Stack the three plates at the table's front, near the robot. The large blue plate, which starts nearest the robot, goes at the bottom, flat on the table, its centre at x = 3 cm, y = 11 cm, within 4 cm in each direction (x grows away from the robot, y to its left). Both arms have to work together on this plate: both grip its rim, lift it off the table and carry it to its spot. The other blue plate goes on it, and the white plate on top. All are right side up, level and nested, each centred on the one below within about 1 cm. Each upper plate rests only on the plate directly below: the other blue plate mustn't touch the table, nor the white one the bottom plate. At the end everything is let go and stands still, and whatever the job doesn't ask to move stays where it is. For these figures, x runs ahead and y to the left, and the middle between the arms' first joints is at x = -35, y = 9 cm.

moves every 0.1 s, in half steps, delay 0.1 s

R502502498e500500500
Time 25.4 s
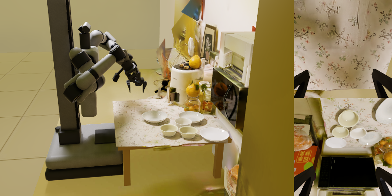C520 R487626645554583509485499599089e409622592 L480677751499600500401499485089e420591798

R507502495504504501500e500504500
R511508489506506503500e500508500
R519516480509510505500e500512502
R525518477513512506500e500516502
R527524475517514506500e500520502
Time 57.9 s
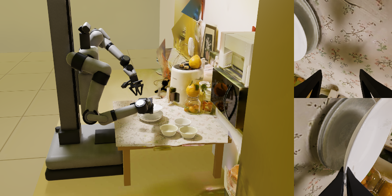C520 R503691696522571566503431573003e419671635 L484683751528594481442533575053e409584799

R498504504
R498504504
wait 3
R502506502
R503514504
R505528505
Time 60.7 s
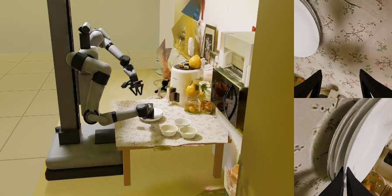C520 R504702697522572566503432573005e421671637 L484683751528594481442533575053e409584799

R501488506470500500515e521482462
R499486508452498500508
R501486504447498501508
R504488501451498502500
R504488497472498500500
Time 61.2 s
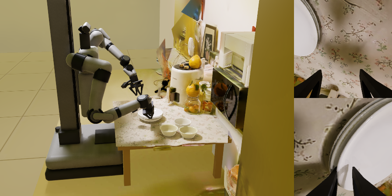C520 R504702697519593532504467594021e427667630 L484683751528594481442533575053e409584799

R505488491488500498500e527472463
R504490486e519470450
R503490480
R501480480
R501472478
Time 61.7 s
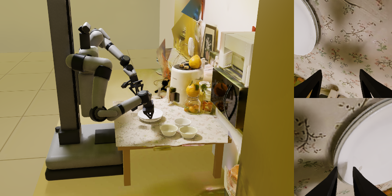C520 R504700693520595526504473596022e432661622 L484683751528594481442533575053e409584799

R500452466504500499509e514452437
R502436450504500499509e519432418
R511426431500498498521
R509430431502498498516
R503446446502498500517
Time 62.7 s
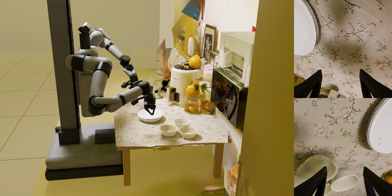C520 R506682672521595524504475597053e434642601 L484683751528594481442533575053e409584799

R499494510506500501500
R499494510
R497496510
R499496506
R499496504
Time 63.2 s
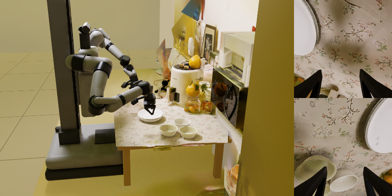C520 R505682673520595526504473596053e434642601 L484683751528594481442533575053e409584799

hold
hold
hold
hold
hold
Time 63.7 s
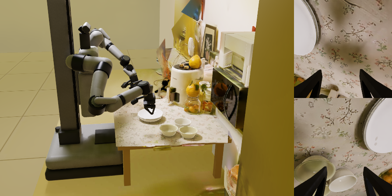C520 R505681674520594526504473596053e434642601 L484683751528594481442533575053e409584799

hold
hold
hold
hold
hold
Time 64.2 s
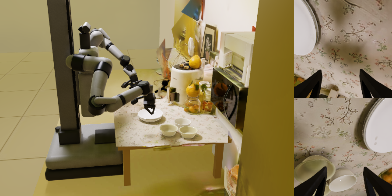C520 R505681674520594526504472596053e434642601 L484683751528594481442533575053e409584799

hold
hold
hold
hold
hold
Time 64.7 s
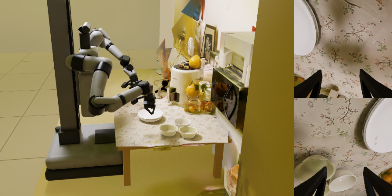C520 R505681674520594526504472596053e434642601 L484683751528594481442533575053e409584799

done
